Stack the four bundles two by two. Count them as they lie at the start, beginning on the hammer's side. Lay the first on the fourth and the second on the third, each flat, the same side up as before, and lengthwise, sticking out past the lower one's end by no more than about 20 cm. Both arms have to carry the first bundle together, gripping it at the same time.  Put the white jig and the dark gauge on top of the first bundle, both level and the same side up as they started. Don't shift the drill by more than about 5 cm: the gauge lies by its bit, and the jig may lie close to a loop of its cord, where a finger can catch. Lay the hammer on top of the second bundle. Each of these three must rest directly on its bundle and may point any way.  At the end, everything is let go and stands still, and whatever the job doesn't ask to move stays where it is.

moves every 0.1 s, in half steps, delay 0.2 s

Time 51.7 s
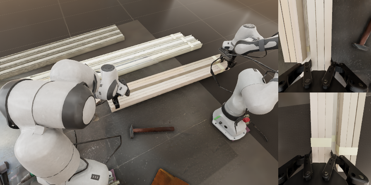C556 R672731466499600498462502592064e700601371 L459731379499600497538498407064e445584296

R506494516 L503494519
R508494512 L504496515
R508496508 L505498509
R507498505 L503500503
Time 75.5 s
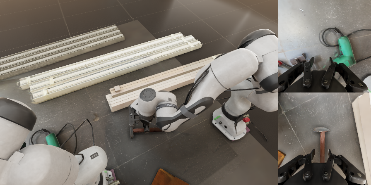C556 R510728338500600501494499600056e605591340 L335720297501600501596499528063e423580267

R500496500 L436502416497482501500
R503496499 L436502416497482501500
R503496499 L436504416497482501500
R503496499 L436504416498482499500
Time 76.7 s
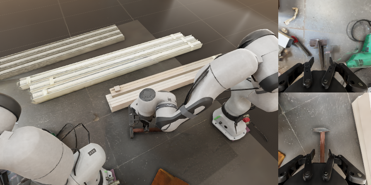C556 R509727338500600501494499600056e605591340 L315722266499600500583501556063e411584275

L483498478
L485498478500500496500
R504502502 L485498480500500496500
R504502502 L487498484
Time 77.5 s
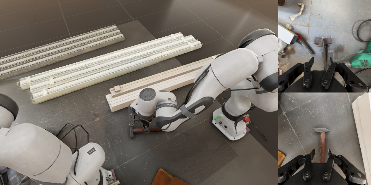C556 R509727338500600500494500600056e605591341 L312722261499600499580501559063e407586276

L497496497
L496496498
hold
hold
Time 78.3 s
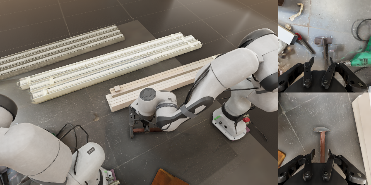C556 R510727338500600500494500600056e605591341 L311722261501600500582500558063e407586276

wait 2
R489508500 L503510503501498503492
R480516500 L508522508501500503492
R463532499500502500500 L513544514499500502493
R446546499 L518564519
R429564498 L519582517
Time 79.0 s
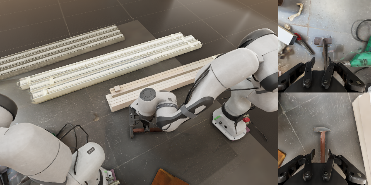C556 R510727337500600500494500600056e605591341 L311723262501600501581499558055e406587277

R423574497 L517586512497502503500
R432568497500504500500 L512568503
R444568498 L506558496
R458564497 L501548492
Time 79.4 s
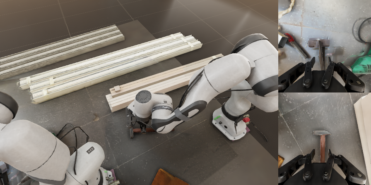C556 R505732337501600500494500600056e600595338 L314733265502600501581498558055e401590281

R465558496 L499542491
R470550498 L499534491
R473544497 L497528492
R475540498 L496524494
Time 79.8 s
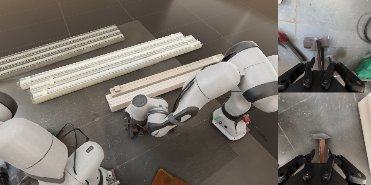C556 R502739337501600501495499600056e595600336 L315741265502600500582498558055e397593283

R475538498 L493522495
R477534499 L493518495
R477534499 L492516494
R477536499 L492518494
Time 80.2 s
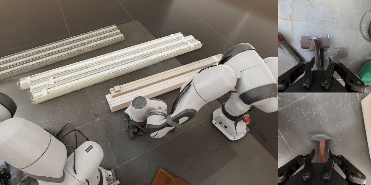C556 R501742337501600501495499600056e593602335 L315744265502600500582498558055e394595284

R477536497 L492516494
R479532498 L492512492
R479526498 L492508492
R479522498 L494504493
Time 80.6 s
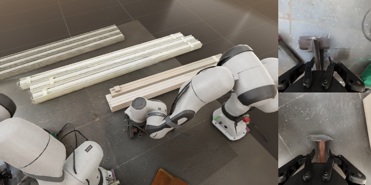C556 R501744337501600501495499600056e592603335 L315747265502600501582498558055e393596285

R477520499 L493500495
R479520498 L493500495
R480520500 L493500495
R487516501 L497500497
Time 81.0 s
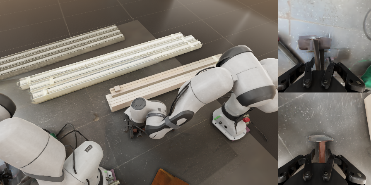C556 R500745337501600501496499600056e591604335 L315747265502600500582498558055e392597285

R492510499
R496502498
R501496498 L503502499
R503494499 L504500500
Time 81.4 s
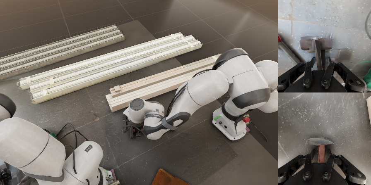C556 R498748337501600500496500600056e589606334 L314747265500600499582500558055e392597285

R504494500 L504500500
R504494500 L504500500
R504494500 L504500500
R504494500
R504494500
R504494500
R504494500
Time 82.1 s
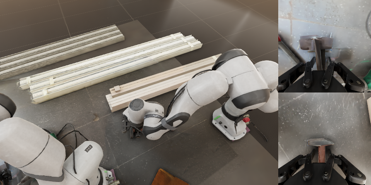C556 R498748337500600500496500600056e588606334 L314748264500600499582500558055e392597285

R504496500
R506496501
R506498501
R508500501
R508500501
R506500502
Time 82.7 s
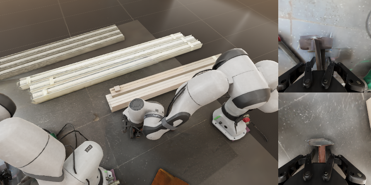C556 R498747337500600500496500600056e589606334 L314748264500600499582500558055e392597285

hold
hold
hold
hold
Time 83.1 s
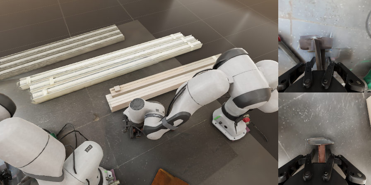C556 R498747337501600500496500600056e589606334 L314748264500600499582500558055e392597285

R500500500502500501460 L502498501502500501460
R500502500502500501460 L502498501502500501460
R500502500502500501460 L500500500500500500460
R498502499502500501460 L500500500500500500460
R498502499502500501467 L500500500500500500467
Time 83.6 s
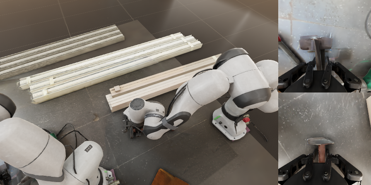C556 R499747337501600500496500600037e589606334 L314747265500600500582500558038e392597285

R498502499502500501473 L500502500501500498474
R501478503502498501473 L500474500501500498474
R504454506502498501473 L500446500501500498474
R523432527500494500490 L501402498
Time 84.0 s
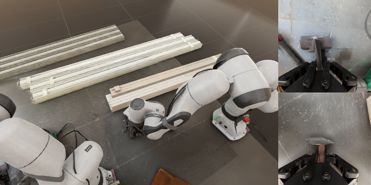C556 R499747337501600500496500600027e589605334 L314747265500600500582500558027e393596284

R544412549500492500490 L504366500
R562414564498490499490 L517360512501500498490
R571422568498488499490 L531370524501502498490
R574434562496486498490 L541390531
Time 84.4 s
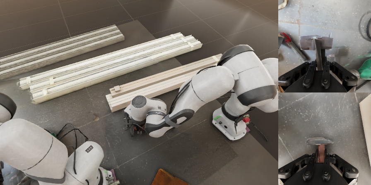C556 R500742340499600501494499600027e593601336 L312736264500600499583501556027e399591281

R571442557496486498490 L557422544502506496490
R568446555498486499490 L569446553501510498490
R562448557497486501490 L576464561501512498490
R560448558499486502490 L581476565501514498490
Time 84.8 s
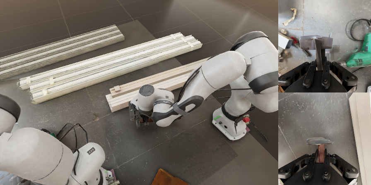C556 R511734350501600501488499599027e601593342 L317721268499600500585501552027e412584273

R556446561498486504490 L581482565501514498490
R555446560498486504490 L578486566501514498490
R553446560498486506490 L576486567500514500490
R552444561498486506490 L574486566500516500490
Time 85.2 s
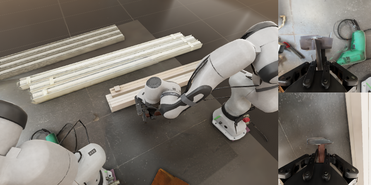C556 R520730359502600501482499598027e609587348 L328718278500600500590500544027e422580265

R550444561496486505490 L572486566499516502490
R549444563496488505490 L570488565499514502490
R551444563496488505490 L570488565499514502490
R551442563496488505490 L570488565499514502490
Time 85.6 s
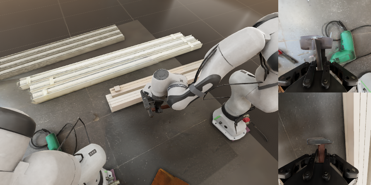C556 R529726367502600502476499597027e617583355 L339718288501600500594499534027e429579260

R553442564496488505490 L568488564499514502490
R555442565497488503490 L568490564499514502490
R555442565497488503490 L568490564499514502490
R557444566497488503490 L569490562499516502490
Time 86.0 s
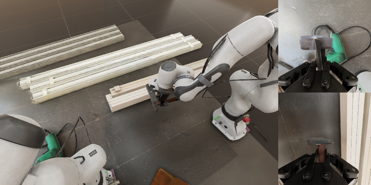C556 R537721376501600501471499596027e627580363 L350718299501600500597499525027e434579256

R556444568498490504490e602496537 L569490562497516501490
R555446569498492504490e601498528 L569490562497514501490
R556450572498494504490 L568490564497514501490
R556452572501494503490 L569490562497514501490
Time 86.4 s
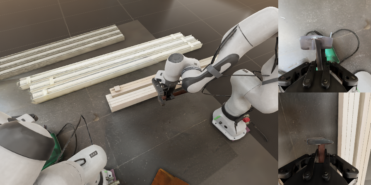C556 R546717384501600500465500594027e639579370 L361717309500600501599500514027e438579253

R556456572 L569490562498514499490
R558458573 L571490563498514499490
R557460575 L573490564498514499490
R557462579 L574490566499514497490
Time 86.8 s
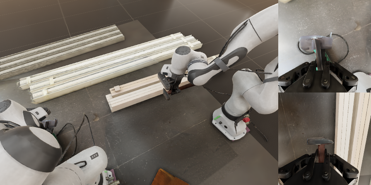C556 R555714393501600500463501593027e649580373 L372717319499600500600500504027e440579252

R559466580 L576490567499514497490
R560468582 L576490567499512497490
R560470582 L576490565498512499490
R562470583 L576490565498512499490
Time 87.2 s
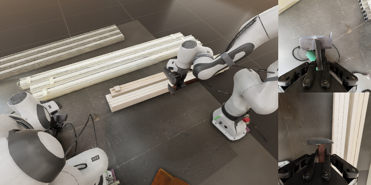C556 R564713402501600500463501593027e658581374 L383717328499600501600501493027e440579252

R562472583 L576492565499514497490
R562472583 L576492567497514497490
R564474584 L575492569497514497490
R563474586 L573492573496514498490
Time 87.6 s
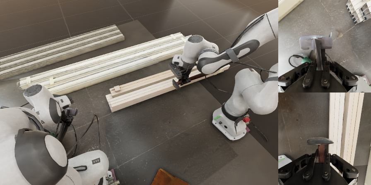C556 R573712411501600499462501593027e666582373 L394716337499600501599501483027e440579253

R565474587 L572494576496512498490
R565476587 L571496578496512498490
R567476587 L573498579496514498490
R566476589 L572498581494514499490
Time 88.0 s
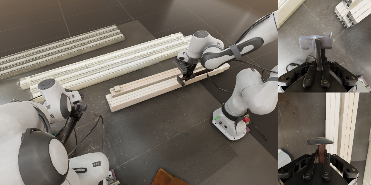C556 R582712420500600499462501593027e671584372 L406715346500600502596501473027e440579254

R564478589 L574500582496514500490
R561480587 L575500584494514499490
R561480587 L576502582494514498490
R549480578 L561502570494508498490
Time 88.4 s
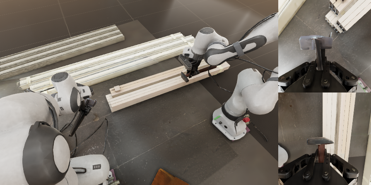C556 R590713428500600498462501593027e675585371 L417714355499600502593501463027e439578260

R537490566e491496496 L562502568494508498490
R526500557 L566502570494510498490
R519510552505500498490 L574502575494512499490
R515512550505502498490 L565502567494510499490
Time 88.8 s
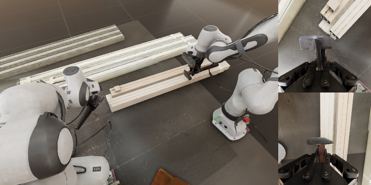C556 R596714433499600498462502592027e676585371 L427714363499600502589501455027e440578266

R511506546505502498490 L569504567494510499490
R506500542505502498490 L571504568494510499490
R502494540507502499490 L578504572494512499490
R501490539506502501490 L566504563492510499490
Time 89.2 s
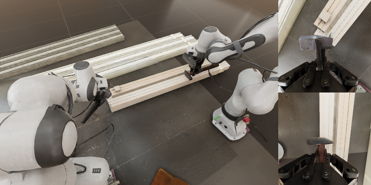C556 R598717435500600497462502592027e674585372 L436714371499600503585502447027e440579272

R501490538506502501490 L570504565492510499490
R501490538 L572506566492510499490
R502490536 L580506571492512499490
R504492530 L569506562492510499490
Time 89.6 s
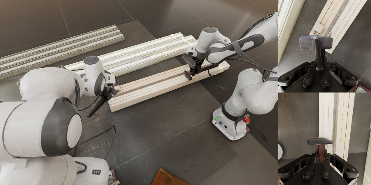C556 R598717436499600498462502592027e673584372 L446713379499600503580502440027e441579279

R505496519 L571508563492510499490
R502500510 L572508566494512499490
L579508569494514499490
L567508561493512501490
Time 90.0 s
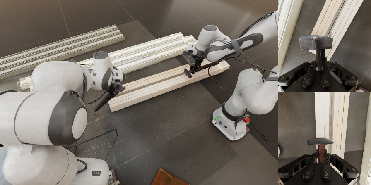C556 R598716440500600500462500593027e671584372 L456713386500600503575502434027e443581286

R499504497 L567510561493514501490
R499504497 L567510566492514503490
R497506497 L574510571492518503490
R498506495 L562512564494514504490
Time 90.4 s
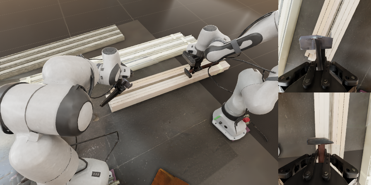C556 R599716440500600501462500593027e671584373 L467712393501600503570501429027e445583292

R498508495 L564512564494516504490
R498510495 L566514565494516504490
R497510492 L572512570494518504490
R497510492 L563514562494514504490
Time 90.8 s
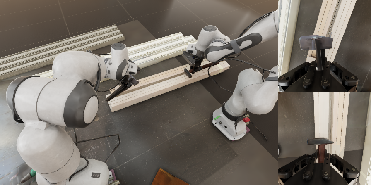C556 R599717441500600501462499593027e670583373 L477712401501600502564501423027e447586299

R497514492 L564516564494514504490
R497518492 L566516565494516504490
R498520490 L572516570494518504490
R498520488 L560516563494516504490
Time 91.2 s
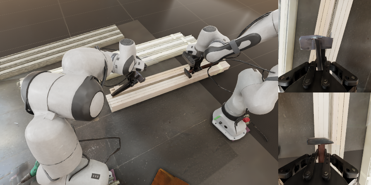C556 R599718441500600501462499593027e669583373 L487711408502600502557501418027e449590306

R497520488 L564518564493516506490
R497520488 L567520568495516507490
R497520488e492500514 L573520573495518507490
R497518488e494502513 L562520564496514505490
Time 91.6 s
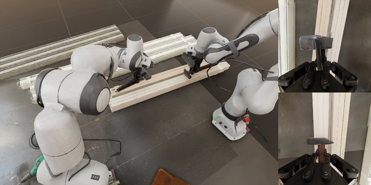C556 R599720441501600501462499593027e667583374 L497711415502600502550501413027e452595313

R497520488 L562534564496514505490
R496520489 L558544562495514507490
R496520489 L555548559495514507490
R498516488 L541544546495508507490
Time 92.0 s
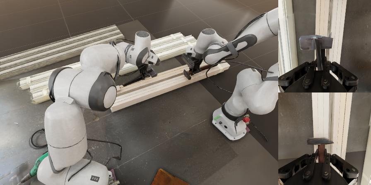C556 R599722441500600501462499593027e665583376 L507711422502600502542501409027e456601319

R498514488 L523552534495504507490
R497512488 L507556525495502507490
R497512488 L497558516495500507490
R497510488 L496554514495500507490
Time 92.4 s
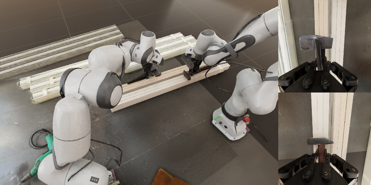C556 R599724441501600501462499593027e663582377 L514715427502600501537500407027e459607325

R496510485 L496550514498500506490
R496508485 L496540514
R496508485 L496536514
R496508485 L496538515
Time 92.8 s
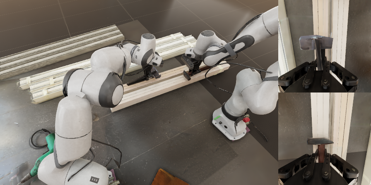C556 R599724441501600502462499592027e662582377 L514720427502600500537499407027e460610327

R496508485 L496540515
R497508488 L496544514
R497506492 L496540514
R499504497 L496536514
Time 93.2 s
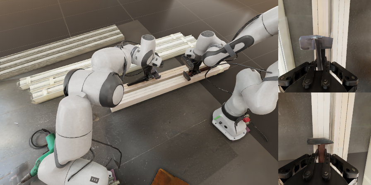C556 R599725440500600501462499593027e662582377 L514721427502600500537499407027e460611327

R500500500 L494530513
L494526515
L494524515
L494524515
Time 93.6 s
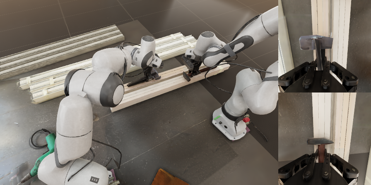C556 R598726440500600500462500593027e661582377 L514723427502600500537499407027e460612328

L497522512
L499518508
L502510505
hold
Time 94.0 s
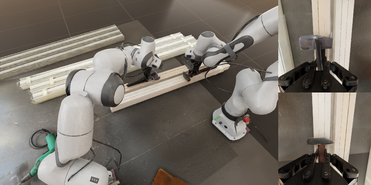C556 R598726440500600500462500593027e661582377 L513725428501600500536499407027e461613329

L500496500
L499498497
L497498497
L495498496
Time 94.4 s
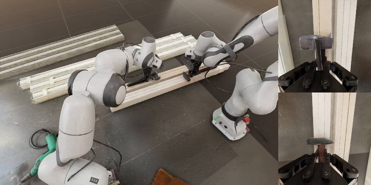C556 R598726440500600500462500593027e661582377 L514726429500600500537500407027e461615330

L496498494
L498498495
L498498495
L499498497
